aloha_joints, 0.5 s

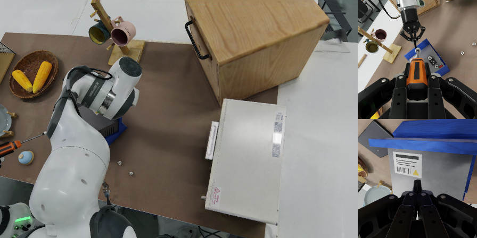R joints 14 11 3 -114 49 118 34, 516 -42 152, -15 66 -74, -70 -60 -39, 0. L joints -18 -49 -13 -140 145 212 -116, 285 84 348, 69 -53 -50, -73 -45 -52, 26. Camera 254 -572 924, 31 24 -92, 20 -96 -18
[-0.315, -0.864, -0.226, -2.440, 2.529, 3.703, -2.029, 0.29, 0.252, 0.185, 0.053, -1.993, 0.863, 2.065, 0.592, 0.00]

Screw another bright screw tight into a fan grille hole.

[-0.317, -0.876, -0.145, -2.568, 2.430, 3.646, -2.677, 0.00, 0.290, 0.233, 0.068, -1.998, 0.839, 2.154, 0.629, 0.00]
